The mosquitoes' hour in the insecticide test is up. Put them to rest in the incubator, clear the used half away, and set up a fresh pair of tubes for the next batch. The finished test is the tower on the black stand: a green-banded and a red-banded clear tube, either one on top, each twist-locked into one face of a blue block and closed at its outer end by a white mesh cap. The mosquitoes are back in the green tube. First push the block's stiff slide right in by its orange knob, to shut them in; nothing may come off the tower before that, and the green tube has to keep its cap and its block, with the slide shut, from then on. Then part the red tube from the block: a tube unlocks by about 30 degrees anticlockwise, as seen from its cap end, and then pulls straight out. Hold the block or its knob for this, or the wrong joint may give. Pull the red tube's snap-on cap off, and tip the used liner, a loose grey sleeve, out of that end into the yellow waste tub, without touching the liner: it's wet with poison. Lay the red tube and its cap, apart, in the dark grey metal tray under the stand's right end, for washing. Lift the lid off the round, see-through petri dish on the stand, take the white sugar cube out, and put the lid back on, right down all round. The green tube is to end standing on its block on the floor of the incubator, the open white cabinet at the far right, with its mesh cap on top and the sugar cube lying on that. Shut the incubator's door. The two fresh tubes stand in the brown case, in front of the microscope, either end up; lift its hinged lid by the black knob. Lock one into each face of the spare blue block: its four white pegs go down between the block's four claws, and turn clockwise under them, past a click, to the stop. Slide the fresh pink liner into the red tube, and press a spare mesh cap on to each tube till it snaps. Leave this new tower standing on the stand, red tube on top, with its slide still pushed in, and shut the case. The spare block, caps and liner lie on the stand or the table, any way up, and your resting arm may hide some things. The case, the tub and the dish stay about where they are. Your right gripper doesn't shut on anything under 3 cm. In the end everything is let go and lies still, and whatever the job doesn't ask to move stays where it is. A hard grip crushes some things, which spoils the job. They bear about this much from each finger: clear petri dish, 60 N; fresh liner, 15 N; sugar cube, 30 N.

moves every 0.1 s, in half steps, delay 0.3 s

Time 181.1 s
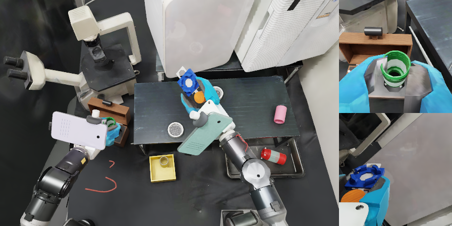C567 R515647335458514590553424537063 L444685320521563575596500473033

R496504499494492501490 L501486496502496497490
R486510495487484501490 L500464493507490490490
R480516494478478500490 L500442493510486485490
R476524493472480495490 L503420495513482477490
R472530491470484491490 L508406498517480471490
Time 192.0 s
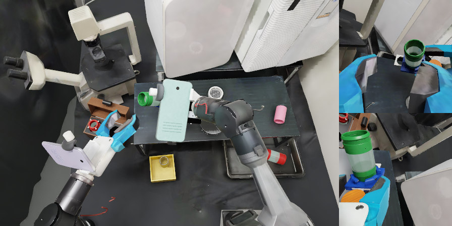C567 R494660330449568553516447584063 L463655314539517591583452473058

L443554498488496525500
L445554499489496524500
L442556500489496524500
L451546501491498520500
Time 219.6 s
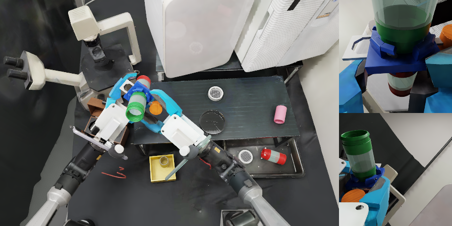C567 R480633317424466556561433542063 L480634332566465566570561463058

L498520503
L489526502
L475540498496496502500
L464554493494496501500
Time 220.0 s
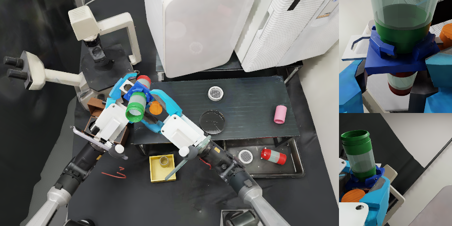C567 R480633317424466556561431540063 L480635332566465567569562463058

R503498499506502499490 L473542494494496501500
R503496499509504497490 L485524494
R508490498520508489490 L495512497
R513486499527514485490 L497512498
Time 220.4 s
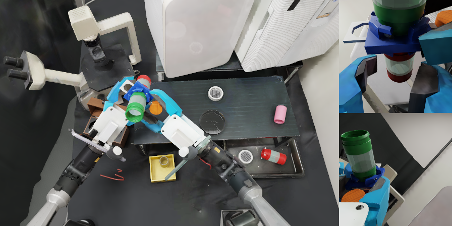C567 R480633317424466556560431540063 L475640332564467569570561463058

R516482498535516480490 L486528495493494500500
R518476498539520478490 L476542493487488498500
R520478499538520475490 L467550495482482498500
R518480498538520475490 L463556497479480495500
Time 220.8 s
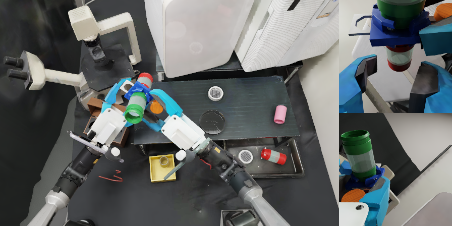C567 R481631317425465555555420524063 L474641331564468570571561464058

R516486498538520473490 L458558498475480498500
R514490497539520471490 L453558497472480498500
R512496496537520470490 L450558492465482498500
R512502493536520469490 L447560488460482499500
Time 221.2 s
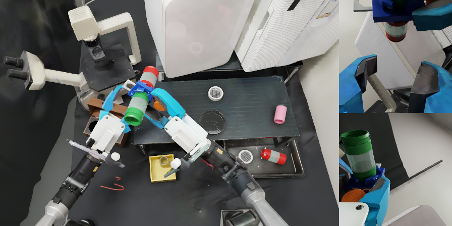C567 R483629317425464555546411504063 L469647329556472578575556466058

R510510492534518468490 L453554480455486499500
R508514491535518466490 L459546475453488497500
R505518489535518466490 L469524464456492497500
R505520489535518466490 L474512456457496495500
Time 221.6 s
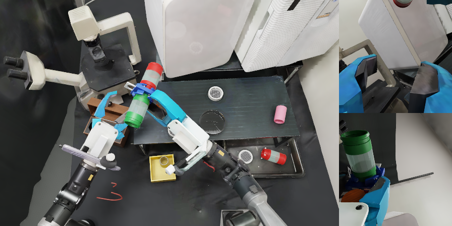C567 R484629315424465554527406479063 L460655326547490588580548463058

R503522488535516466490 L480504448456498494500
R501524484534514465490 L484500441454498493500
R501526484535512463490 L492498437452498489500
R501528484535514463490 L493496435452498489500
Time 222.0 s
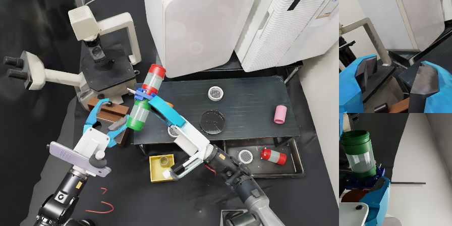C567 R485631314422469555510408462063 L456654320544507590582538457058

R502530487535514463490 L501498438453500487500
R502534489535514463490 L512502440453504487500
R500538490533512462490 L534508446451508486500
R500540490533510462490 L549518453450512485500
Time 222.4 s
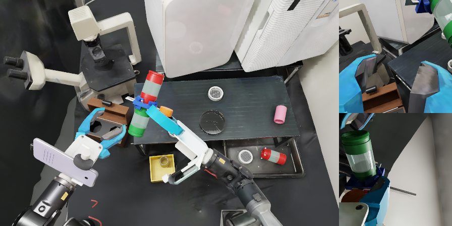C567 R485635311420474554489418444063 L455650309545524586584521450058

R498540492529508464490 L552524465451512486500
R497536493526506469490 L551524474459512486500
R501530496520506475490 L545522484466510489500
R503520499514506483490 L537520491471508493500
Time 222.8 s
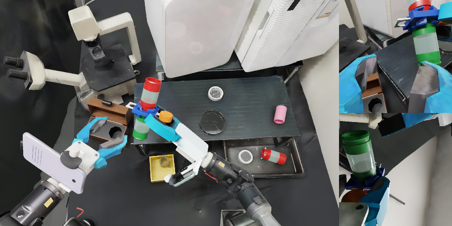C567 R484641309417481553472433432063 L461647300553538576582500442058

R504516501508506488490 L531518494476506493500
R504510501506504492490 L524516497480506494500
R504508501504502493490 L521518497482504495500
R503506499503502495490 L521516497483504496500
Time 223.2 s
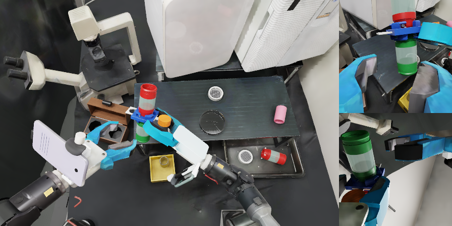C567 R484645308416485553463443426063 L468648298559545566578487439058

R501504498 L519514496485504497500
L519514496485504494500
R504502501 L514516497486502495500
R504502501 L507514500489502498500
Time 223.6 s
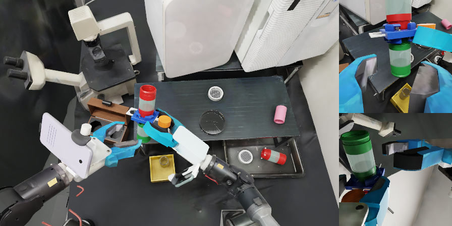C567 R484646308416487553462446425063 L471649298562548562576481438058

R504502501 L504514501493502500500
L502512501494500501500
L502512501494500501500
L502514501493500500500
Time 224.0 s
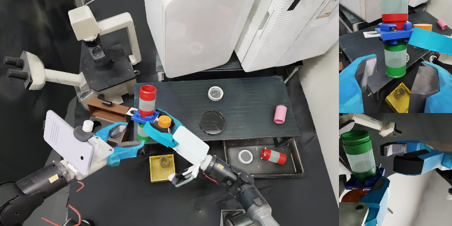C567 R484646308416487553461446425063 L473650298564549559575477438058

L499512502494498501500
L500508500
hold
hold
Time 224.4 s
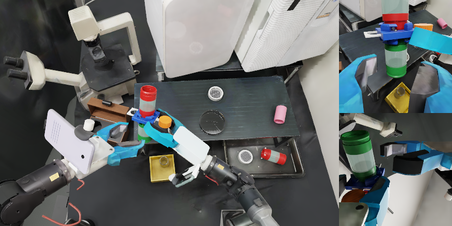C567 R484646308416487553461446426063 L473651298564550558575476438058

hold
L504504505
L509506508500502500500
L517512514
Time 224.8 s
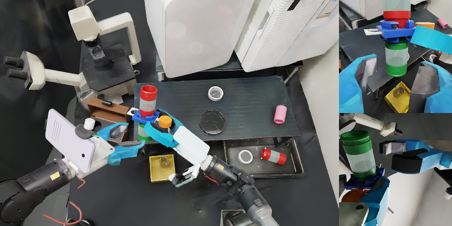C567 R484646308417487554461446426063 L472651298564550558575476439058

L521514522
L529516525501504498500
L529520525
L521516519
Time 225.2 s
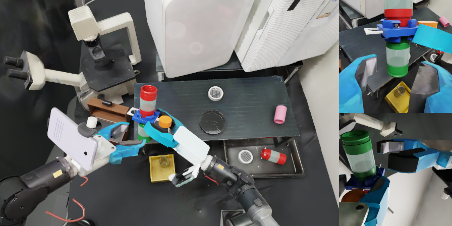C567 R484646308417487554461446426063 L475653300564551558575475439058

L520514513
L517512514
L517512514
L514512515500502500500
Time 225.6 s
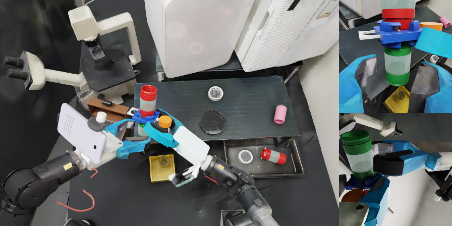C567 R484646308417487554461446426063 L477655303564551557574475438058

L512512515
L513512513
L512508511
L510504507501502498460
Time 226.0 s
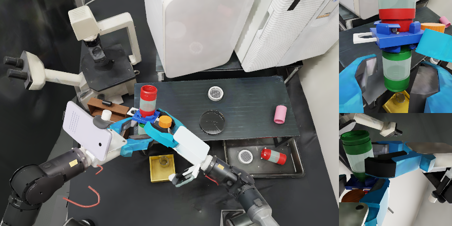C567 R484646308417487554461446426063 L479657304565552556574475438058

L507504504501502498460
L506502502501502498460
L501504506502500501468
L501504506500500500468
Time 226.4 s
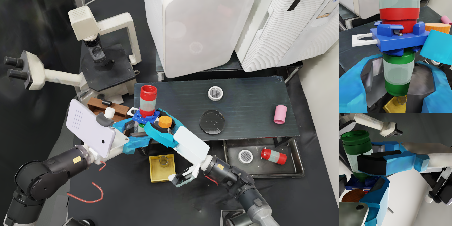C567 R484646308417487554460446426063 L481658305566552555573475437033

L501502506500500500468
L501504506
L502502504
hold
R497498498
R497498498
R497498498
R497498498
R497498498
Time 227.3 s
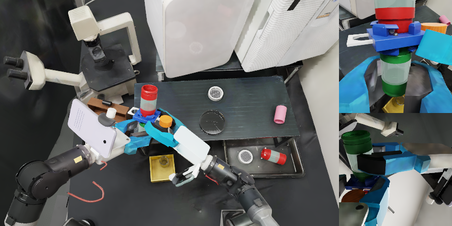C567 R485646309417487554460446426063 L481658305566551555573475436033

R497498498
R497498498
R497498498
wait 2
R497498498500498500518
R497498498500498500518
R498500499500500500514
R502504501 L498494499
R500504500 L498494499
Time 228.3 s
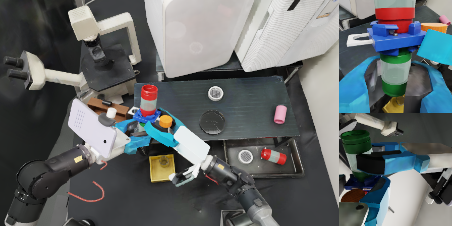C567 R484645308417486554461445426078 L481659306565552555573475437033

R502504501 L498494499
R502504501 L499494497
R511504495 L499492497
R518506491 L498494499
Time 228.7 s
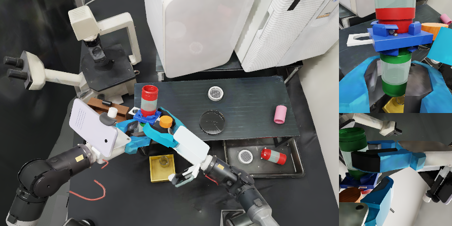C567 R484646308417487554461445426080 L481659306565552555573475437033

R539510478 L498494499
R552516465 L498494499
R561524464493502503500 L498494499
R565534469489504505500 L499494502
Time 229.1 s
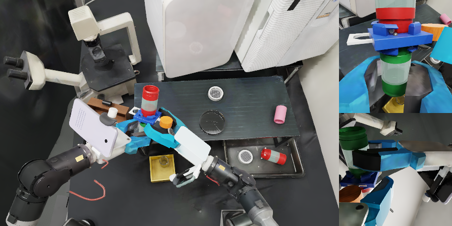C567 R487644307417486554460447425080 L482659305565552554573475436033

R566540489479512517500 L505494506505498496490
R564540505472518527500 L513494509507498493490
R564538519466522535500 L531496519513498487490
R571534531466524540500 L549492524520498482490
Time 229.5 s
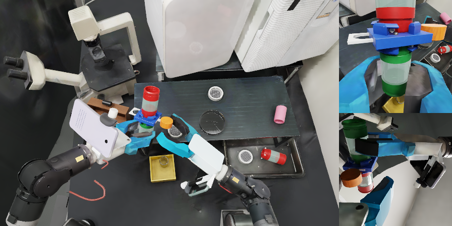C567 R496643300418481554462447424080 L481660305565553554573475437033

R577532536466526542500 L566490530527498475490
R581532538466528542500 L574488533532496471490
R582536539464526543500 L568484532536494469490
R586540544461528544500 L561478527536492469490
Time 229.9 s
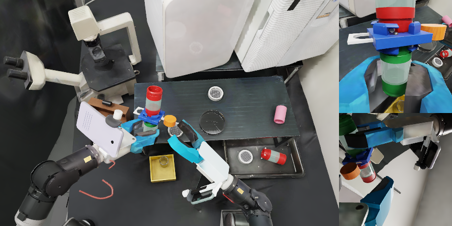C567 R504644299427472562469433433080 L487665309567546558573475436033

R586544544461526544494 L548472523537490470490
R592550546459528542494 L541468521536488469490
R592552546459526542495 L534474518532488471490
R591554545459526542500 L528484516530490474490
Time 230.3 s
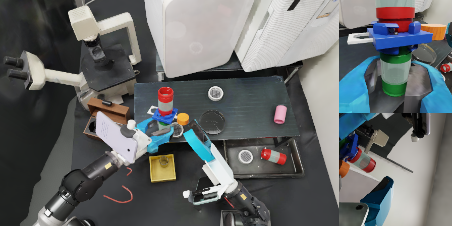C567 R514643302441465573480419445077 L498669313570528566572476434033

R591556545459526542500 L519492511522492481490
R591558545456526543500 L514494505515496486490
R586556541456524543495 L510484500511500491490
R585550538458524541495 L507476497509500494490
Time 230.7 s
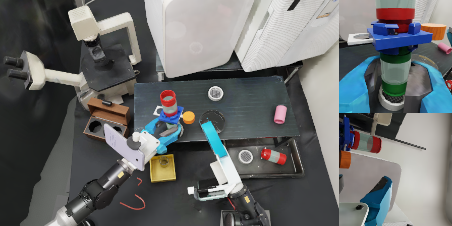C567 R525645306456466583493409459072 L502672316568510573573476436033

R581546533459524542495 L507472497508502496490
R581546531460524541500 L506472499508502496490
R579548527459524540500 L506474499506500495490
R578548524459524540500 L504474498505500496490
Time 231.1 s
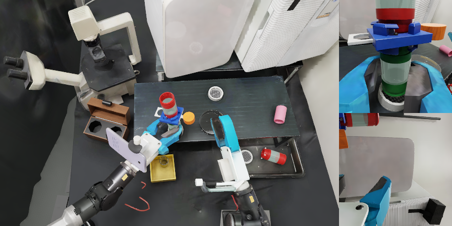C567 R536648311471473592510404475067 L503673316567508573573476436033

R577548521459526540495 L502478501507500497490
R575550517459526540495 L502484501
R575552514459528540500 L503484499
R574554512459528540500 L502488501
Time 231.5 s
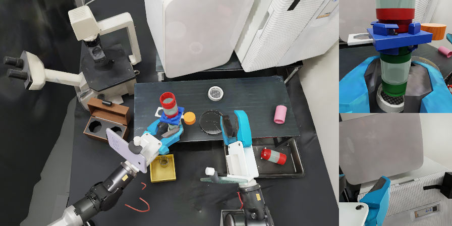C567 R548650314487486598531405491062 L503672316568506573572476435033

R573558511458530537500 L501494498
R571562509458530537500
R569562508458532537494
R569562506460534538494
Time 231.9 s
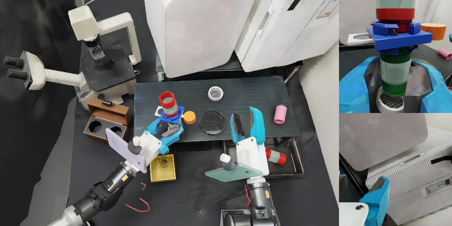C567 R556650315499498600547412498061 L503670316568504574572477435033

R568562503461536536495
R567562502461538536500
R568562500460540534500
R567560497461540532500
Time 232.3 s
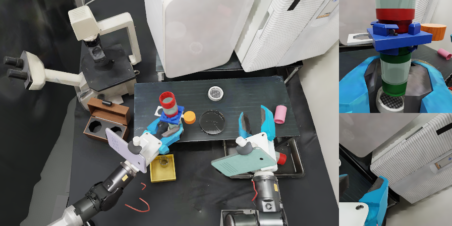C567 R565653316513517598566425504054 L503670316568504574572477435033

R567560497464540531500
R563560497464540531500
R559564494465542534500
R558564493465542534500
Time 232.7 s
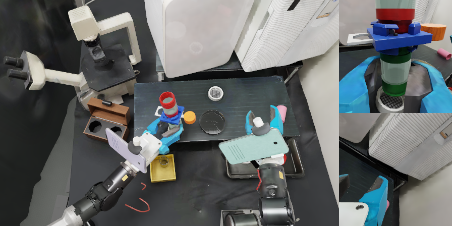C567 R572655317524531592576436502053 L504670316568504573572477435033

R557564490466542535500
R556564489468542536500
R554564488469542539500
R554564488469542539500
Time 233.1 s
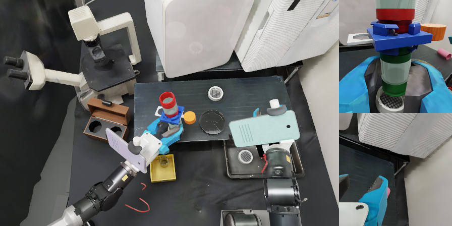C567 R579658319533547582586449495053 L504670316568504573572477435033

R551564486471540539500
R545562484473536537500
R537560481476530532500
R529552479479524527500
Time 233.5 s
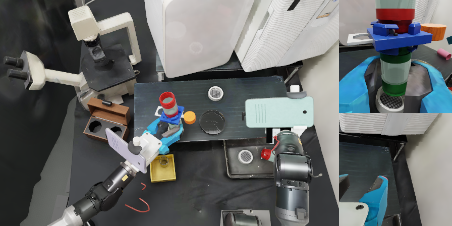C567 R587663321537564568592467481053 L504670316568504573572477435033

R525550478480520523500
R522550479480518523500
R521550480480518523500
R515546478480516518500
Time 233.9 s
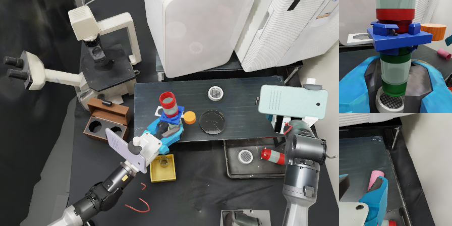C567 R591665321536570562593476473053 L504670316568504573572477435033

R513546477482514516500
R514546476482516519500
R514546476483514518500
R506544477485510514500
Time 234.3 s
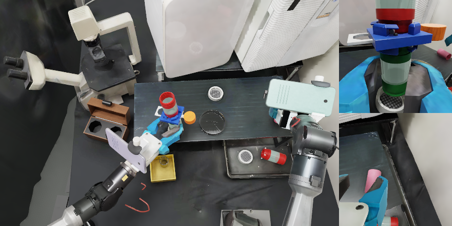C567 R593666322535574558593480469053 L504670316568504573572477435033

R501542477485508512500
R501540477486508510500
R502540475484508509500
R504540476484506509500
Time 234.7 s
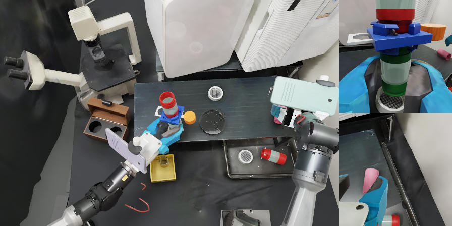C567 R594667322534576556593483467053 L504670316568504573572477435033

R502532479488506507500
R501520488494504505500
R500510493
R501508496
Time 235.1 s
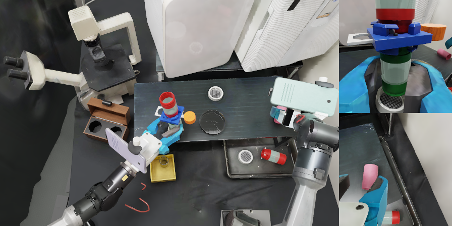C567 R595671320533579551593484466053 L504670316568504573572477435033

R499508497
R498506499
R498504499
hold
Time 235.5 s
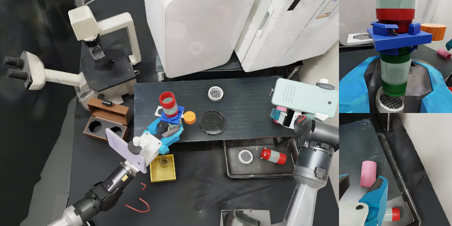C567 R595671319532580550592485465053 L504670316568504573572477435033

hold
hold
hold
L501504498498500499490
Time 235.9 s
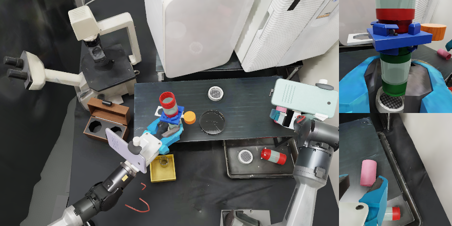C567 R595672319532580550592485465053 L504670316568504573572477435033

L502508494497500498490
L501512491495500497490
L498516492493500496490
L495520497494498498490
L494522501494498498490
L492520504
L491518506
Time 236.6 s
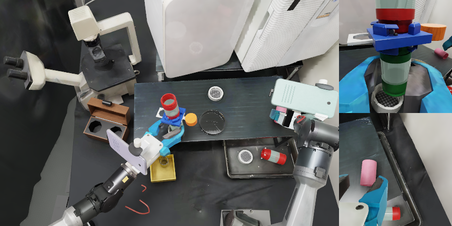C567 R595672319532580550592485465053 L505671314569505572571475434033

L490516508
L489514509
L485514512
L484514513
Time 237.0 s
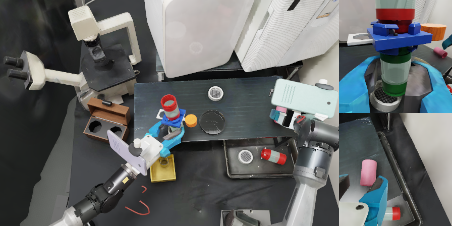C567 R595672319532580550592485465053 L505672314569505572570474434033

L486516510500496500490
L490518508501496503490
L491518506505496506490
L493520507506496509490
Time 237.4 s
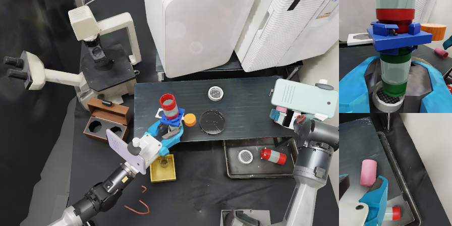C567 R595672319532580550592485465053 L504672315569505572571474434033

L495522504507496512490
L499524502507498512490
L499526502507498514490
L499528502509496516490
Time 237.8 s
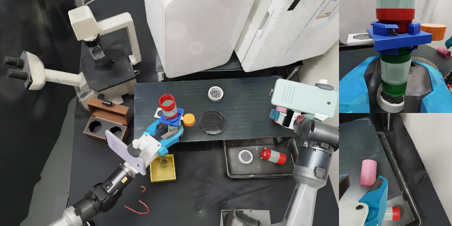C567 R595672319532580550592485465053 L503671315568504573572481433033

L502528501512496518490
L499528502512496518490
L497528505509496516490
L498528503505496513490
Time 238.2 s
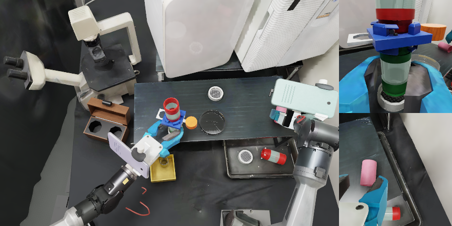C567 R595672319532580550592485465053 L504672314568504573573490432033

L497528505502496508490
L494526505499496504490
L494524505
L494522505
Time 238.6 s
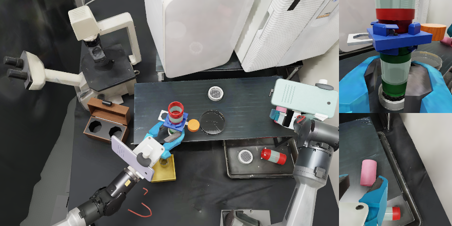C567 R595672319532580550592485465053 L505673314568504573573499432033

L495522504
L495524504
L497520505
L498514503
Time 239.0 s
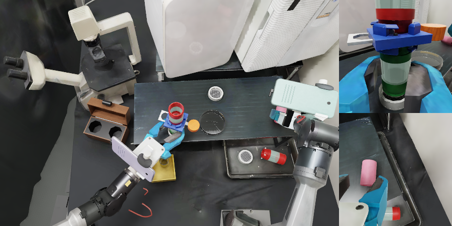C567 R595672319532580550592485465053 L504673314567503574574499433033

L499504502
L499504502
L500504500
L500504500
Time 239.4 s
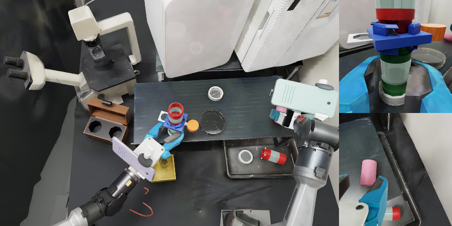C567 R595672319532580550592485465053 L504675314567504574574499433033

L500504500
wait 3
L500508500
L500512500
L500516500
L502518497
L503518495
L505518496
